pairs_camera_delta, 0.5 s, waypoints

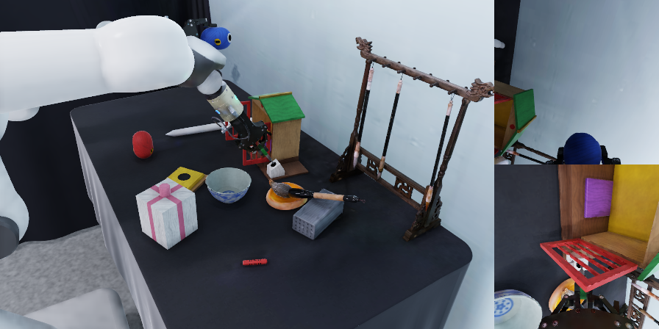R 37 -41 1033, 52 60 61, 78 -62 -6, 9. L -94 -328 1043, 93 -9 37, -1 -98 -22, 56. Camera 621, 0 -84 -54

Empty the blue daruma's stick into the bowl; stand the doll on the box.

R: position x=+1 y=+7 z=+4 rotation rx=+0.0 ry=+0.0 rz=+0.5 grip=-9 | L: position x=+0 y=+0 z=+0 rotation rx=+0.1 ry=-0.1 rz=+0.0 grip=-9
